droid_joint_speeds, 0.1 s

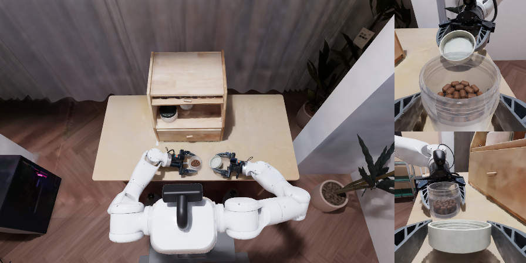R joints -66 -27 21 -78 54 -35 44, 360 -160 46, 30 93 -23, 95 -30 0, 78. L joints 73 -69 -57 -71 -6 -7 -67, 360 -40 21, -5 -92 -39, -100 5 0, 77. Camera -120 -49 1350, 46 -1 -89, -3 -100 -1

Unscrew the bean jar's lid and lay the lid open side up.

[-0.04, -0.19, -0.03, 0.25, -0.03, -0.10, 0.00, 0.56, 0.00, 0.00, 0.00, 0.00, 0.00, 0.00, 0.00, 0.58]
